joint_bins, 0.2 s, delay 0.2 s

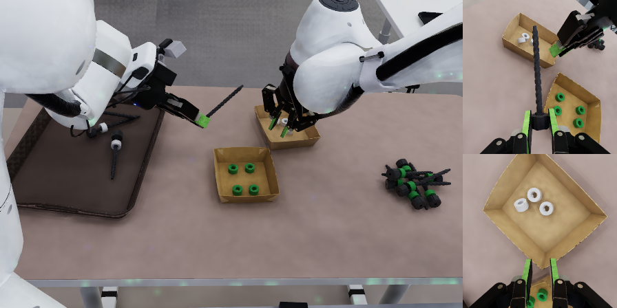R joints 52 15 -14 -114 2 143 74, 529 -14 69, 20 13 -97, -57 -79 -22, 28. L joints -33 4 24 -132 -71 124 92, 515 168 97, 7 -79 -61, -78 -42 46, 25. Camera -256 197 709, 73 -10 -67, -7 -99 8

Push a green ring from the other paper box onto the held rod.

147 130 124 132 97 114 166 81 128 128 128 128 128 128 128 0
